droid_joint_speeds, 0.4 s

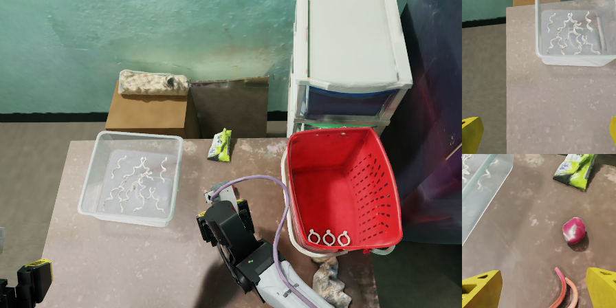R joints 38 103 64 -5 13 12, 399 11 102, 69 25 -68, 35 -94 1, 63. L joints 38 66 78 -69 26 34, 250 350 284, 66 -5 -75, -7 -100 1, 94. Camera 153 -1 864, 46 -2 -89, -1 -100 1

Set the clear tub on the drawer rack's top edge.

[-0.22, -0.08, 0.04, -0.04, -0.94, -0.92, 0.33, 0.00, 0.00, 0.00, 0.00, 0.00, 0.00, 0.00]
